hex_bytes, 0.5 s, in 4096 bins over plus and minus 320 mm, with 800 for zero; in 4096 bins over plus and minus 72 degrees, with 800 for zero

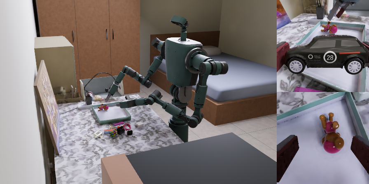R -244 779 1960, -52 83 -22, -9 21 97, 59. L -111 730 1757, -66 35 66, 73 8 68, 75. Camera 872, 0 34 94, 100 0 0

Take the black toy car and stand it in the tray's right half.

7914CB6E99AE4F85F550480080080080080080050E
